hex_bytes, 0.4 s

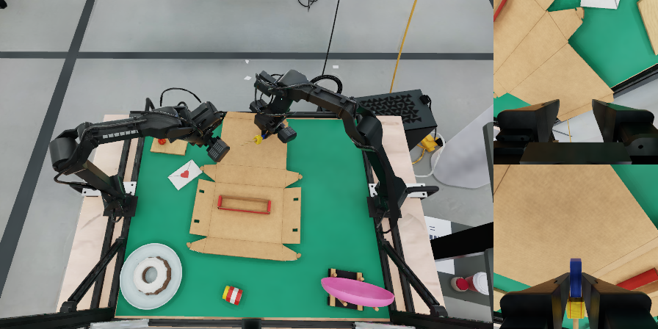R 59 899 511, -32 91 -27, 63 -1 -78, 11. L -116 845 462, 35 88 32, -69 2 72, 45. Camera 1012, -1 91 40, 100 1 0

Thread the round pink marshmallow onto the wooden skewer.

800800800800800800FFF85E9238317DC8917C170B
